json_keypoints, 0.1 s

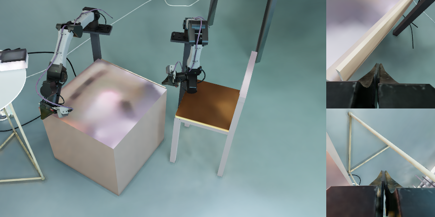R 632 -387 480, 54 -18 -82, 72 -41 56, 0. L 235 171 440, 4 -95 -31, -91 -16 38, 0. Camera 1708 303 1802, -68 -6 -73, -12 99 4
{"right": {"points": [567.0, -365.5, 579.0, 624.7, -382.7, 474.6, 639.0, -390.9, 485.9]}, "left": {"points": [230.3, 285.0, 477.2, 225.7, 169.5, 443.4, 244.0, 172.7, 435.9]}}

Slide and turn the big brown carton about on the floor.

{"right": {"points": [563.8, -367.5, 560.4, 611.9, -382.6, 451.0, 627.2, -390.8, 460.7]}, "left": {"points": [238.6, 278.8, 476.1, 235.1, 163.4, 442.0, 253.6, 166.6, 435.1]}}
